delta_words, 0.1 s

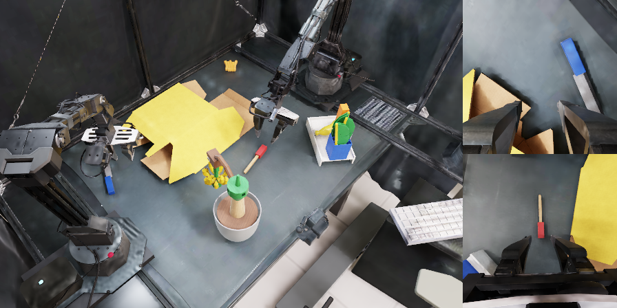R 105 859 764, -27 88 -39, -82 0 57, 42. L -319 825 658, 8 100 0, -99 8 10, 41. Camera 918, 0 78 63, 100 0 0

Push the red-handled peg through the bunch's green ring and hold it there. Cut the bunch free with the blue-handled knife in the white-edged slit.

R right 0 tipaway 0 open 1 L left 23 down 20 near 17 tipnear 2 ccw 4 tipleft 2 open 1
